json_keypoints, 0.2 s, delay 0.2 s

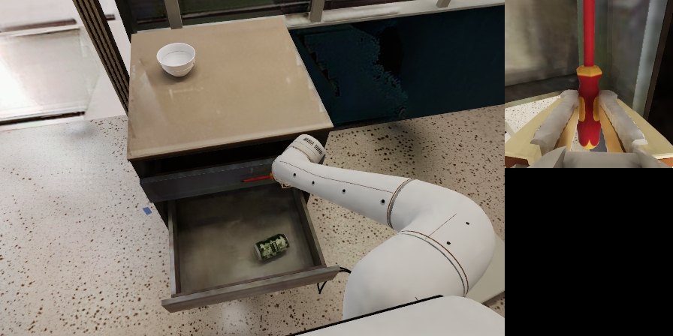R 659 -165 -151, 46 -2 -89, 89 -3 46, 21. Camera 152 48 669, 56 -13 -82, -23 -97 0
{"arm": {"points": [603.4, -161.8, -44.4, 640.6, -163.9, -160.4, 677.1, -165.3, -141.3]}}

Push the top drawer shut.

{"arm": {"points": [579.1, -158.0, -43.3, 626.7, -160.3, -153.9, 644.3, -161.0, -144.5]}}
